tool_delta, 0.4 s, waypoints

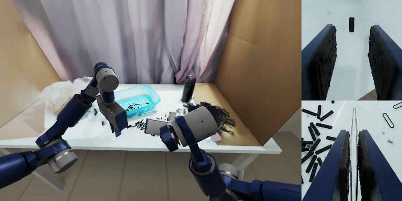R 85 436 358, 16 71 69, 97 -1 -22, 6. L -161 495 370, -3 100 -2, 68 0 -73, 23. Base. Head 0 40. Camera 522, 0 64 77, 100 0 0

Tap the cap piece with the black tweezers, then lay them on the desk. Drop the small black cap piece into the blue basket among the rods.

R500500500500500500494 L501499514500500500501 B500500500 E500499
